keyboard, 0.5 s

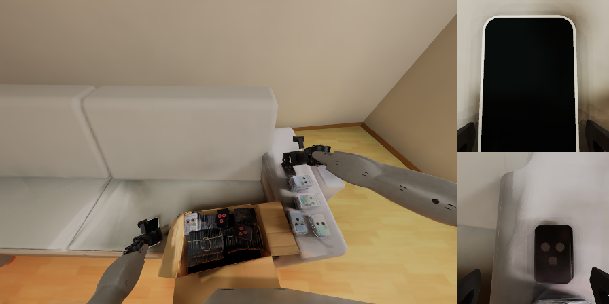R 332 592 469, -7 82 56, 99 0 12, 89. L -444 952 188, -19 87 46, 93 1 37, 89. Base. Camera 971, 0 75 66, 100 0 0

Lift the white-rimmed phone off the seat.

L> f6
